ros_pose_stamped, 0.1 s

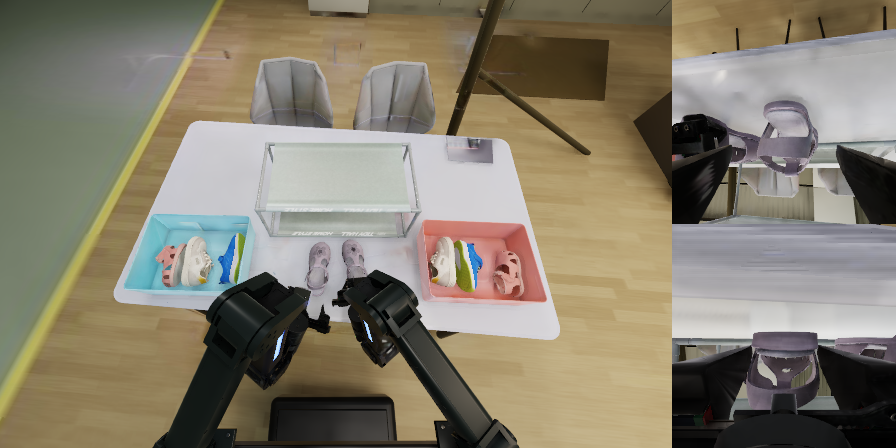R 371 -75 16, 89 5 -46, -5 100 -1, 59. L 296 77 65, 69 -25 -68, 31 95 -3, 83. Camera 151 -1 859, 45 -1 -89, -2 -100 0
right_pose: {position: {x: 0.3710, y: -0.0750, z: 0.0163}, orientation: {x: -0.025, y: 0.853, z: 0.012, w: 0.522}}
right_gripper: {position: 0.0587}
left_pose: {position: {x: 0.2960, y: 0.0769, z: 0.0653}, orientation: {x: 0.139, y: 0.907, z: -0.075, w: 0.390}}
left_gripper: {position: 0.0825}

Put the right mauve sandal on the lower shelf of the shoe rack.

right_pose: {position: {x: 0.3725, y: -0.0739, z: 0.0213}, orientation: {x: -0.024, y: 0.852, z: 0.013, w: 0.522}}
right_gripper: {position: 0.0181}
left_pose: {position: {x: 0.2957, y: 0.0792, z: 0.0620}, orientation: {x: 0.145, y: 0.908, z: -0.068, w: 0.386}}
left_gripper: {position: 0.0838}
